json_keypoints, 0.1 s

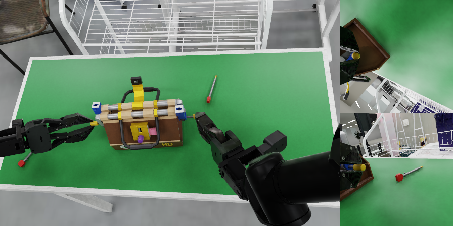R 492 -112 122, 74 57 -37, -39 -9 -92, 10. L 466 193 124, 44 -80 -41, 71 4 70, 13. Camera 157 -198 915, 40 19 -90, 10 -98 -16
{"right": {"points": [403.7, -180.1, 166.2, 498.1, -111.0, 135.7, 486.6, -113.6, 108.6]}, "left": {"points": [413.6, 289.1, 172.9, 478.1, 193.6, 135.8, 454.9, 192.4, 112.8]}}

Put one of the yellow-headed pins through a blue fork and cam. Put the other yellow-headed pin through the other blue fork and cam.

{"right": {"points": [403.1, -177.6, 166.2, 495.5, -108.8, 131.3, 487.8, -110.6, 113.0]}, "left": {"points": [413.5, 288.8, 172.7, 473.6, 193.0, 131.2, 459.4, 192.3, 117.1]}}
